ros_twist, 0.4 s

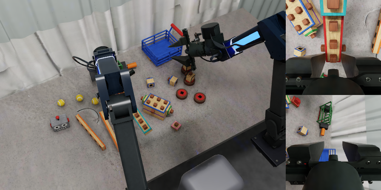R 479 -157 213, 71 54 -45, 53 2 85, 45. L 464 87 121, 2 -28 -96, 0 96 -28, 31. Camera -169 354 1037, 51 -29 -81, -51 -86 -1

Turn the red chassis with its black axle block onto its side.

right_twist: {linear: {x: 0.000, y: 0.055, z: 0.003}, angular: {x: -0.12, y: -0.46, z: 0.50}}
right_gripper: {position: 0.046}
left_twist: {linear: {x: -0.026, y: -0.029, z: 0.050}, angular: {x: -0.26, y: 0.18, z: 0.08}}
left_gripper: {position: 0.000}
